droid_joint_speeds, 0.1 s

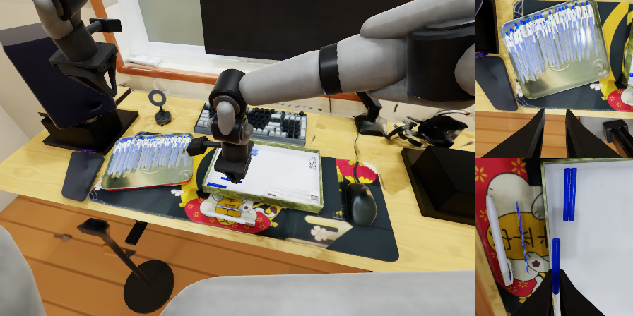R joints -81 2 -89 -78 73 65 -11, 433 62 74, 0 1 -100, 96 -29 0, 6. L joints -73 57 -45 -82 79 86 -4, 521 328 273, 21 -5 -98, -24 -97 -1, 18. Torso joints 538. Base. Camera 66 61 530, 69 -1 -72, -2 -100 -1

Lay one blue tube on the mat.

[-0.08, 0.49, -0.12, -0.66, 0.35, -0.10, 0.46, 0.97, -0.34, -0.21, -0.91, 0.40, 0.62, -0.39, 0.34, 0.79, 0.000, 0.000, 0.000, 0.00]
